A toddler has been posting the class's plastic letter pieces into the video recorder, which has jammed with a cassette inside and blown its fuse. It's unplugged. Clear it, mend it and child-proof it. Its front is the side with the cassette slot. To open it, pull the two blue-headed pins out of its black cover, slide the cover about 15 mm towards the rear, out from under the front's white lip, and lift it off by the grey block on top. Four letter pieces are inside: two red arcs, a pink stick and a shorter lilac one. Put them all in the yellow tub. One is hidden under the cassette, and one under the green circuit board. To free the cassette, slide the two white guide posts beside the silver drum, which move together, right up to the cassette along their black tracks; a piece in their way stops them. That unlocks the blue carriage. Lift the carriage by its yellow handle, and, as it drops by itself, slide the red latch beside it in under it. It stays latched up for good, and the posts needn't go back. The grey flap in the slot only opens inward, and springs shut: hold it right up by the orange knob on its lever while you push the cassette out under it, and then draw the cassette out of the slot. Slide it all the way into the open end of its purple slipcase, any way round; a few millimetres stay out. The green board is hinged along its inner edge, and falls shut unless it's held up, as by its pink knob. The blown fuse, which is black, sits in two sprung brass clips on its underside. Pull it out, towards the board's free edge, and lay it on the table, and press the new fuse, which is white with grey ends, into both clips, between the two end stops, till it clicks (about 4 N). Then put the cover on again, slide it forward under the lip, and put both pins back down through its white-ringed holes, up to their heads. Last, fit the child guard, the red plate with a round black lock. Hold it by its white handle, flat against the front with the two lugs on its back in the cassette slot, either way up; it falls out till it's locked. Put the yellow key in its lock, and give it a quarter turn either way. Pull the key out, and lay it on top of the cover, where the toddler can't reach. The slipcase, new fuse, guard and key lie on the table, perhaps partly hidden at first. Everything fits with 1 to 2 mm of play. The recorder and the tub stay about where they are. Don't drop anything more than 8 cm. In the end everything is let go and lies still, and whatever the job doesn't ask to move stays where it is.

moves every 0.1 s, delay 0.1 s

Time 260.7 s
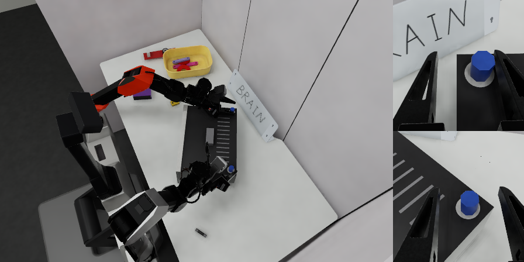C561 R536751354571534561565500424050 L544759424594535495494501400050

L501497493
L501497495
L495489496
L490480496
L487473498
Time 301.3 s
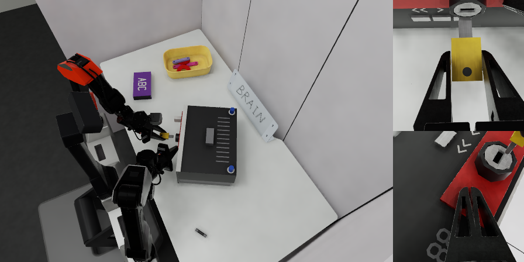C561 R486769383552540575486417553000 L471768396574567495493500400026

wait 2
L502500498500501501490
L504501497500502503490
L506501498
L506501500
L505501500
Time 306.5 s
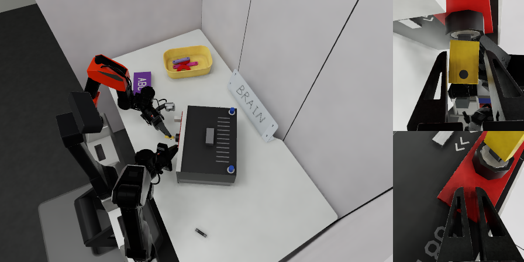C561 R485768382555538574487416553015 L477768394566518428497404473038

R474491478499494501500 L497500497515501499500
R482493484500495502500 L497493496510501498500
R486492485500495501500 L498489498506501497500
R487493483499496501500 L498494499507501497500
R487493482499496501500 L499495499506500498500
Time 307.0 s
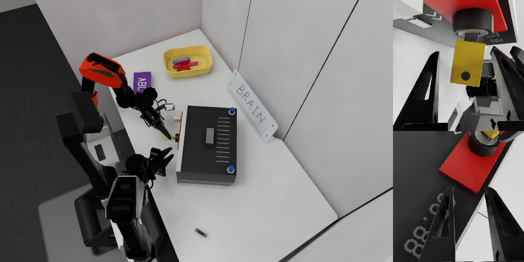C561 R481763374556538574487416553025 L477771394566531432498410457046

R487493485500495501500 L499494499505500498500
R488496488499495501500 L498495499504501498500
R489498490499496502500 L498496499503501498500
R490498493499496502500 L499496500503500499500
R490499494499495501500 L499497500
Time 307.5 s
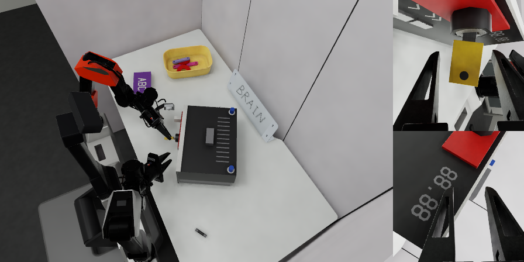C561 R479760368556538574487416553025 L477770394566536434497413450046

R490500495499495501500 L499496499502500498500
R490502497499496501500 L499498500510501498500
R491504499499496501500 L498499500516501498500
R491505500498495501500 L499494499518500497500
R491505500498495501500 L499493498518501496500
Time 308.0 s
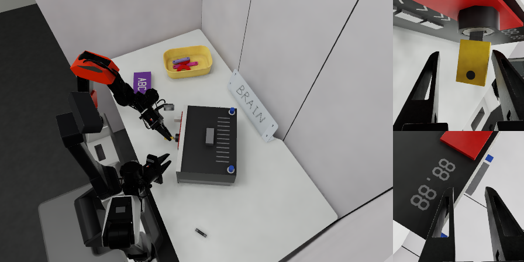C561 R479758366556538574487416552025 L477772394567546441497423436046

R492505500498496501500 L499493497518501497500
R492505500498496501500 L499495497518501497500
R494504500499497501500 L499495497518502497500
R496502500 L498497497518501498500
R498501500 L499497497518501498500
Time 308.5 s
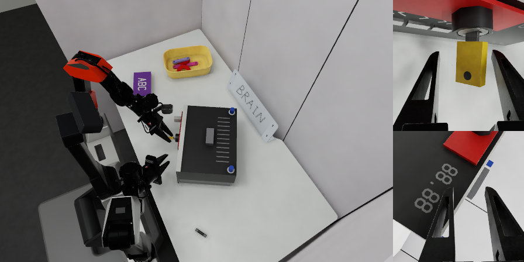C561 R477759366553539575486416553025 L477771395568560459494449414046

L498497497518501498500
L499498498519501498500
L498500497519502498500
L499500496518501498500
L498503497519501499500
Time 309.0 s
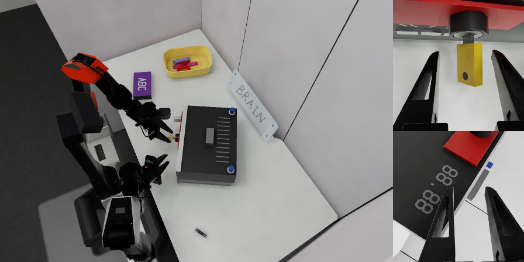C561 R477759366553539575486416553025 L477769395571567481492480402046

L499502497519501499500
L499503497519501500500
L499503497519501500500
L499504497519502499500
L499504497520502499500
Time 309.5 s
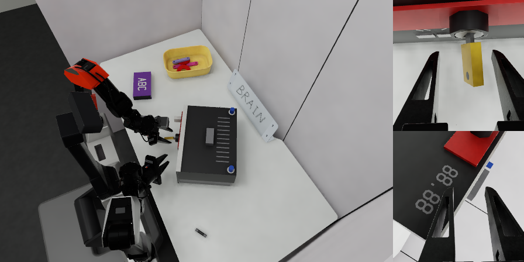C561 R477759366553539575486416553025 L477769395573568504493514401046

L498504497520501500500
L499504496512501501500
L499505497504501501500
L499502500
hold
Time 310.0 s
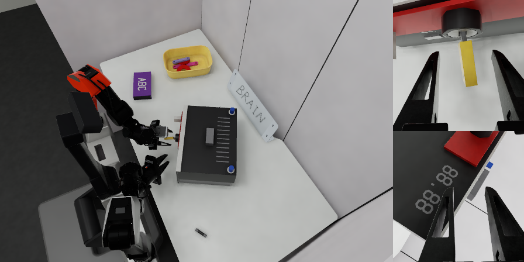C561 R477759366553539575486416553025 L477770394574565517492533406046

hold
L499500501501500500492
L500500500500500500492
L500500500500500500484
L499500500500500500484
L499500500500500500484
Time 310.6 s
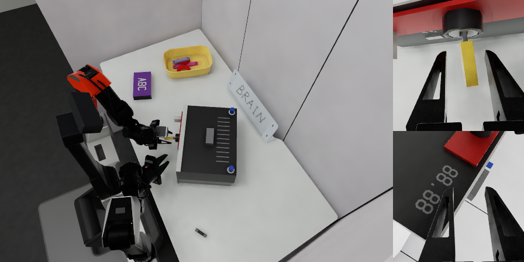C561 R477759366553539575486416553025 L477770394574565517492533406029

L500500500500500500484
L500500500500500500487
L500500500500500500490
L500500500500500500492
L500500500500500500495
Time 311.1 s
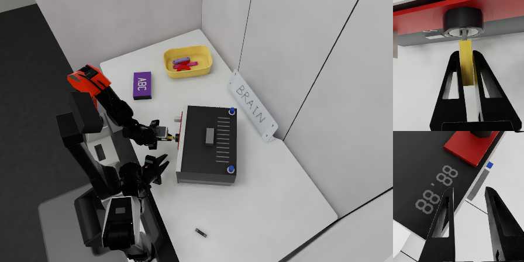C561 R477759366553539575486416553025 L477770394574565518492534406010

L501500501493500501495
L501500501485500501491
L500500501481500502491
L500499501482500502491
L500499501482500502491
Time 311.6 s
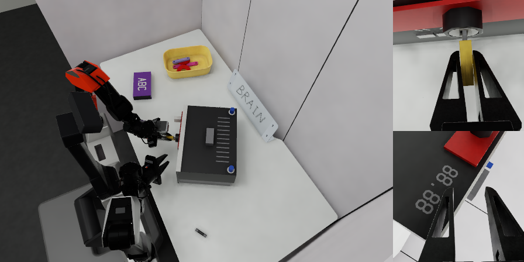C561 R477759366553539575486416553025 L477770394573569505491516402010

L500500501482500501491
L500500502482500501491
L500500502482500501491
L500500501488500501491
L500500501496499501491
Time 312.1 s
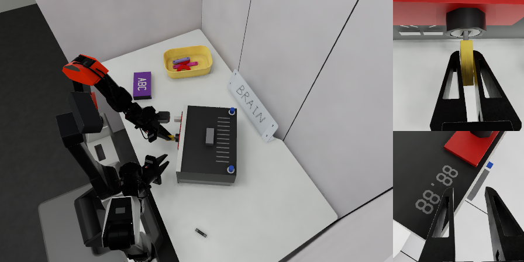C561 R477759366553539575486416553025 L477770394571568484490487401010

hold
hold
L497501499506500500492
L493501499514500499492
L484501499512500499492
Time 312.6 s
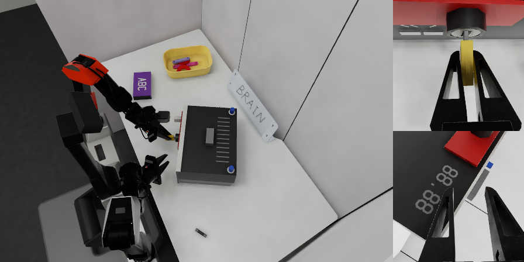C561 R477759366553539575486416553025 L477769395572568487491490401009

L475503499505501501492
L476495502504503501491
L487482504505504497491
L507460509509503493491
L516447514514503493491
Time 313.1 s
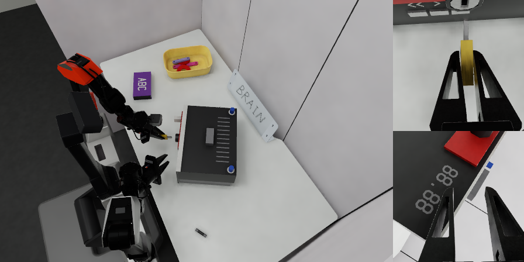C561 R477759366553539575486416553025 L470767396572569495488504401010

L521454512515501498491
L521468510516500504491
L524485506518500508491
L528498503518500509491
L535508502519500508491
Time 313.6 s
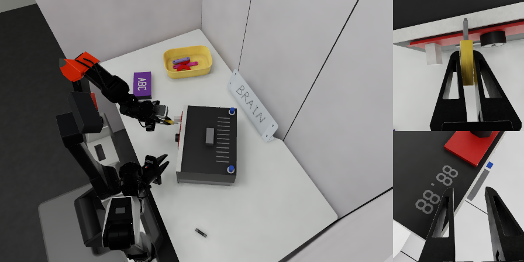C561 R477759366553539575486416553025 L477749401572569509485528405010

L539512503520499507491
L527514501513499505491
L525517501510500503491
L524514505512501502491
L525508505510500500491
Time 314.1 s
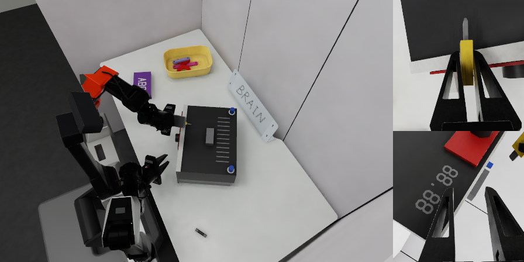C561 R477759366553539575486416553025 L492751402566570528481551416010

L520508504508500501491
L514507503506500501491
L509511503505499501491
L506512503504500501491
L505511502
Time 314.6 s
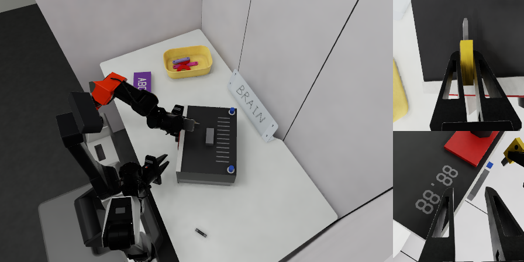C561 R477759366553539575486416553025 L499753403567566534481559422010

L504509503502499500491
L504507503502499499491
L504508503503500500491
L503507504
L502504503
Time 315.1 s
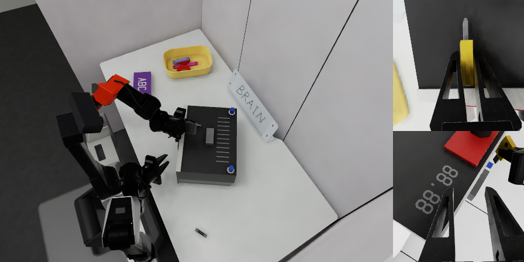C561 R477759366553539575486416553025 L501757403567565536481561423010

L501501503
L501500502
L501500502
L501501502
hold
hold
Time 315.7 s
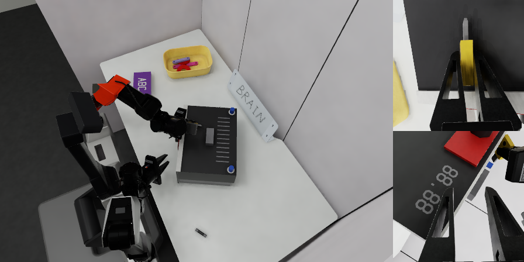C561 R477759366553539575486416553025 L501757404567565536481562424010

hold
L500500501500500500525
L500500500500500500525
L500500500500500500518
hold
hold
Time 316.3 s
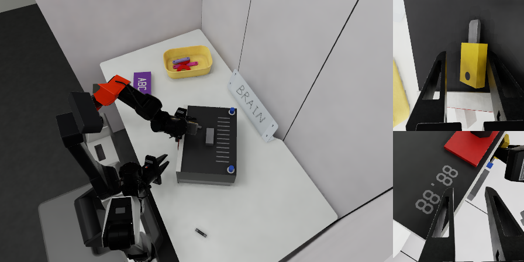C561 R477759366553539575486416553025 L501757404566565537481562424033

hold
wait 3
L492493495
L485486490
L481482494
L480479501
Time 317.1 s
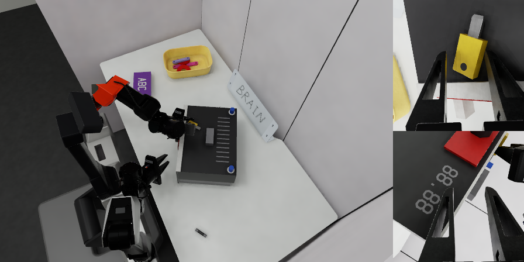C561 R477759366553539575486416553025 L498756403565566537480563425033

L480479511
L484481514
L487484513
L490487511
L492490510
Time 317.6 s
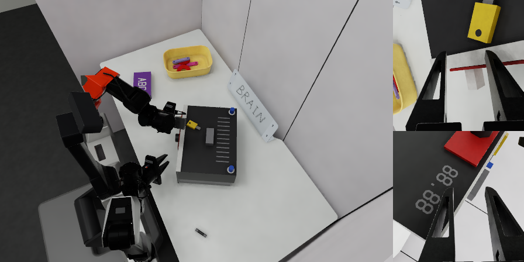C561 R477759366553539575486416553025 L490750406566566537480563425033

L494492508
L494493507
L495494506
L495494506
L495494506
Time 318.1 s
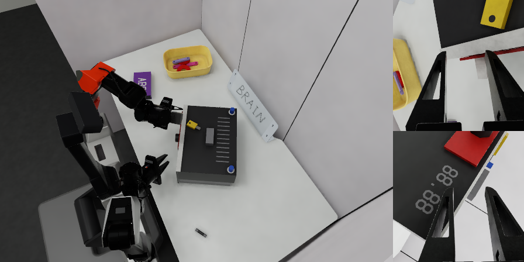C561 R477759366553539575486416553025 L487747410566565537480563425033

L497496504
L499497502
hold
hold
hold
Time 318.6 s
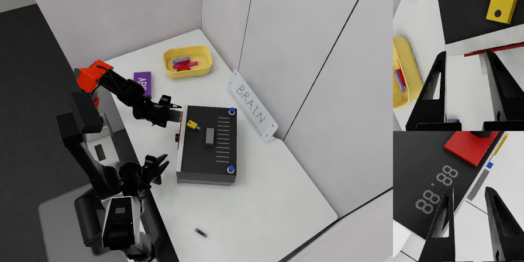C561 R477759366553539575486416553025 L487746411566565537481563425033

hold
hold
hold
hold
hold
